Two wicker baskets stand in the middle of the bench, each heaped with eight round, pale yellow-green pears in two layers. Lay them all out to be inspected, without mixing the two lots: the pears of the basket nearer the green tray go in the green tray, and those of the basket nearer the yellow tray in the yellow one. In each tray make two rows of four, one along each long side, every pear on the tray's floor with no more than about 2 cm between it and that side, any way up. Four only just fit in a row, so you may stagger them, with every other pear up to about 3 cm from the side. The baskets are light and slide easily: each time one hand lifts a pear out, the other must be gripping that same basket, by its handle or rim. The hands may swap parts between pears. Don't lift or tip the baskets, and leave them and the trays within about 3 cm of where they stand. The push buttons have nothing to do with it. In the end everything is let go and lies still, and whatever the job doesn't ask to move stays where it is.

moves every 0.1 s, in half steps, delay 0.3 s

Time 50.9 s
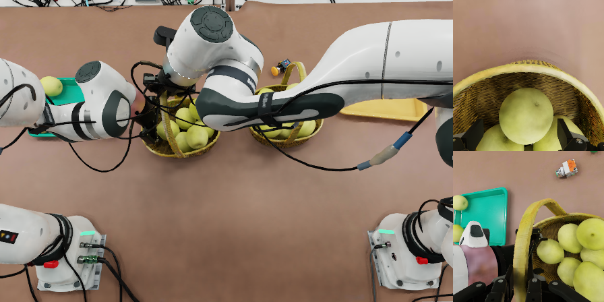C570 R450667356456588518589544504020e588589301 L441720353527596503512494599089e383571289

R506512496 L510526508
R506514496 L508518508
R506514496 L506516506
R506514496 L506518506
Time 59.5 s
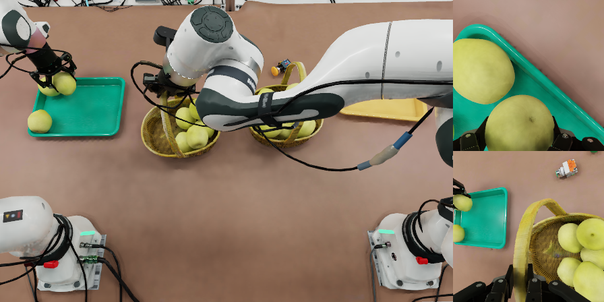C570 R450667356456588518589544504020e588589301 L345720399507598483574506567070e358585315

R506512496
R506512496
R506512496
R506514496 L500520502
R506512496 L502538502
R506512496 L502550502
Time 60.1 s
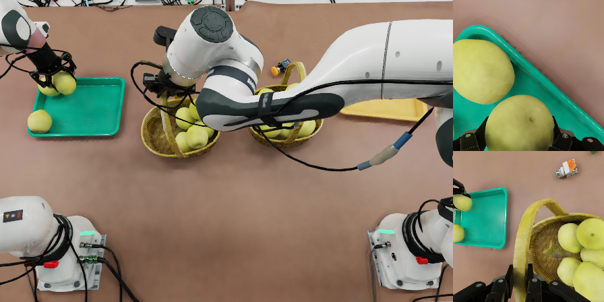C570 R450667356456588518589544504020e588589301 L345720399507598483574506567070e359585315

R506512496 L502556504
R506512496 L500548508
R506514496 L500536510
R506514496 L498526512
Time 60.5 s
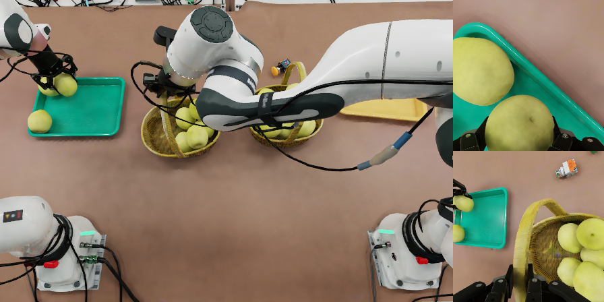C570 R450667356456588518589544504020e588589301 L345723398507599484574506567070e359585316

R506514496 L498518512
R506512496 L498516512
R506512496 L498516512
R506512496 L498514512498500500518
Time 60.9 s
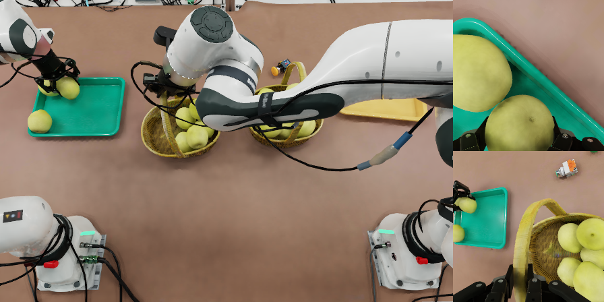C570 R450667356456588518589544504020e588589301 L345726398507598484574506567070e358586317

R506514496 L498512512500500500518
R506512496 L498508512500500500518
R506512496 L498504508500500500514
R506512496 L498500504
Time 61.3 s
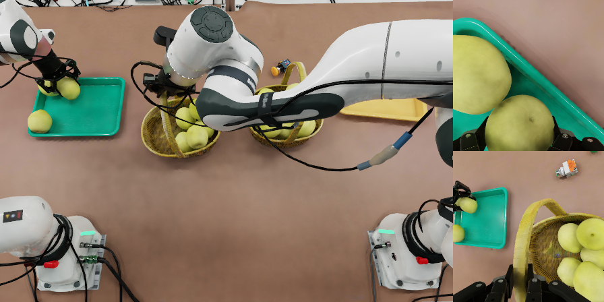C570 R450667356456588518589544504020e588589301 L345727398507598484574506567070e358587318

R506512496
R506514496 L500496496
R506514496 L500496496
R506514496 L500496494
